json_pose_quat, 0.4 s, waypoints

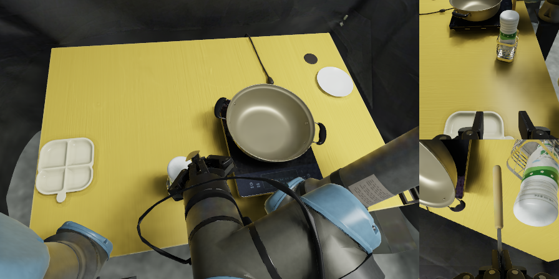R 262 -45 280, 75 -1 -67, -26 91 -31, 5. L 331 362 283, 0 -73 -68, -100 0 0, 40. Camera 85 2 762, 41 -15 -90, -17 -98 9
{"right": {"position": [0.262, -0.045, 0.280], "rotation": [0.399, -0.189, 0.893, -0.092], "gripper": 0.005}, "left": {"position": [0.331, 0.362, 0.283], "rotation": [0.282, 0.648, -0.649, 0.282], "gripper": 0.040}}

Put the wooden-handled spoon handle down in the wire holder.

{"right": {"position": [0.256, -0.070, 0.269], "rotation": [0.452, 0.019, 0.891, -0.041], "gripper": 0.000}, "left": {"position": [0.331, 0.362, 0.284]}}
